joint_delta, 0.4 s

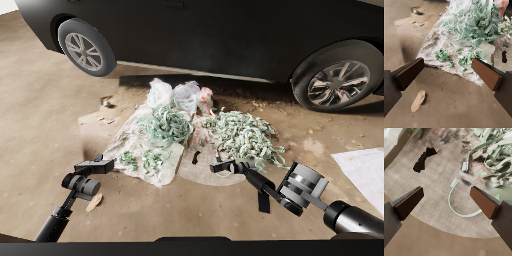R joints 142 -104 -147 5 58 15 -12, 709 -166 124, 55 17 -82, 29 -96 0, 74. L joints -80 -88 105 -108 14 54 -19, 618 464 341, 72 1 -69, 1 -100 1, 74. Torso joints 285. Base. Camera 134 -1 1139, 67 0 -74, -1 -100 -1

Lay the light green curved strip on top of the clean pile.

R500501500500501500499500 L497501503485498518502500 T484 B500500500
